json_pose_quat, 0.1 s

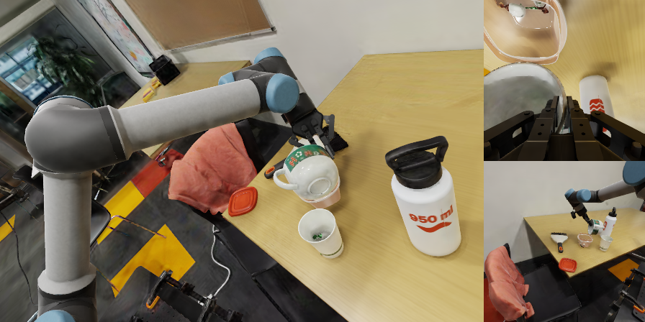R 622 -295 169, -50 -48 -72, 69 -72 0, 10. Camera 199 -628 655, 45 69 -56, 47 -72 -51
{"arm": {"position": [0.622, -0.295, 0.169], "rotation": [0.141, 0.860, 0.344, -0.348], "gripper": 0.010}}

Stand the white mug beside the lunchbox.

{"arm": {"position": [0.608, -0.309, 0.181], "rotation": [0.083, 0.912, 0.327, -0.232], "gripper": 0.000}}
